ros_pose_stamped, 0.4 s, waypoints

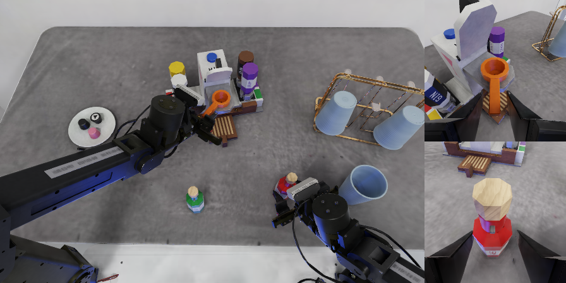R 212 -179 51, 72 35 -60, 44 -90 1, 58. L 372 22 156, 70 -52 -50, -59 -80 0, 34. Camera -1 -3 726, 46 2 -89, 2 -100 -1
right_pose: {position: {x: 0.2123, y: -0.1788, z: 0.0513}, orientation: {x: -0.870, y: -0.204, z: -0.438, w: 0.096}}
right_gripper: {position: 0.0576}
left_pose: {position: {x: 0.3723, y: 0.0218, z: 0.1556}, orientation: {x: 0.822, y: -0.270, z: 0.476, w: 0.159}}
left_gripper: {position: 0.0338}

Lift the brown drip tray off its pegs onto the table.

right_pose: {position: {x: 0.2122, y: -0.1768, z: 0.0553}, orientation: {x: -0.866, y: -0.205, z: -0.444, w: 0.103}}
right_gripper: {position: 0.0580}
left_pose: {position: {x: 0.3723, y: 0.0218, z: 0.1576}, orientation: {x: 0.821, y: -0.269, z: 0.478, w: 0.159}}
left_gripper: {position: 0.0339}
